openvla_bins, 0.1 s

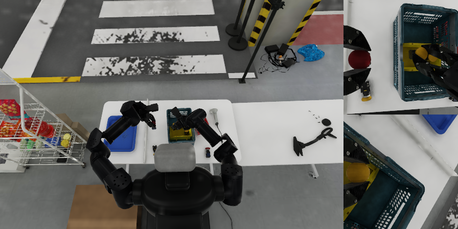R 24 79 1468, -28 11 95, 78 -56 29, 33. L -133 65 1385, 36 44 82, 5 87 -49, 33. Camera 1489, -2 -49 -87

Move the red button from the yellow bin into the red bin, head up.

129 130 130 128 128 128 42 128 128 128 128 128 128 42
